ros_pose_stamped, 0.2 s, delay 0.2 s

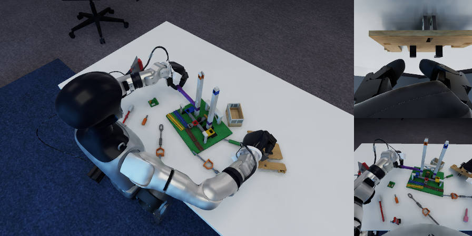R 391 -348 72, 49 -53 -69, 74 67 0, 22, tips -13 69 128, -13 99 126, -49 43 59. L 418 109 66, -7 -21 -97, 97 -24 -2, 15, tips 6 71 125, 7 92 131, 46 40 57. Camera -106 -358 794, 43 39 -81, 67 -74 0
right_pose: {position: {x: 0.3905, y: -0.3484, z: 0.0722}, orientation: {x: 0.372, y: 0.840, z: -0.158, w: 0.361}}
right_gripper: {position: 0.0224}
right_thumb: {thumb_x: -0.0126, thumb_y: 0.0688, thumb_z: 0.1283}
right_index: {index_x: -0.0129, index_y: 0.0990, index_z: 0.1257}
right_middle: {middle_x: -0.0491, middle_y: 0.0430, middle_z: 0.0594}
left_pose: {position: {x: 0.4178, y: 0.1091, z: 0.0660}, orientation: {x: 0.780, y: 0.615, z: -0.095, w: 0.060}}
left_gripper: {position: 0.0148}
left_thumb: {thumb_x: 0.0056, thumb_y: 0.0708, thumb_z: 0.1246}
left_index: {index_x: 0.0069, index_y: 0.0924, index_z: 0.1308}
left_middle: {middle_x: 0.0457, middle_y: 0.0400, middle_z: 0.0574}

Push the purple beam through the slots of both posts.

right_pose: {position: {x: 0.3904, y: -0.3487, z: 0.0724}, orientation: {x: 0.372, y: 0.840, z: -0.158, w: 0.361}}
right_gripper: {position: 0.0281}
right_thumb: {thumb_x: -0.0125, thumb_y: 0.0695, thumb_z: 0.1282}
right_index: {index_x: -0.0128, index_y: 0.0987, index_z: 0.1257}
left_pose: {position: {x: 0.4190, y: 0.0939, z: 0.0664}, orientation: {x: 0.791, y: 0.604, z: -0.088, w: 0.050}}
left_gripper: {position: 0.0000}
left_thumb: {thumb_x: 0.0056, thumb_y: 0.0708, thumb_z: 0.1245}
left_index: {index_x: 0.0071, index_y: 0.0928, index_z: 0.1309}
